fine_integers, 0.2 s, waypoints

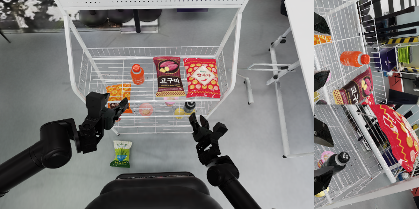R 427 -231 -66, 85 1 -53, -26 -87 -43, 41. L 455 141 167, 78 -23 -59, -28 -96 0, 65. Camera 161 -9 915, 32 -1 -95, -3 -100 0
42693,-23113,-6597,-24593,6456,-13571,4138,45483,14127,16657,26639,-3775,13537,6496

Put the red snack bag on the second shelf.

41921,-23448,-3666,-22823,9648,-12563,3977,45486,14131,16656,26638,-3782,13542,6526
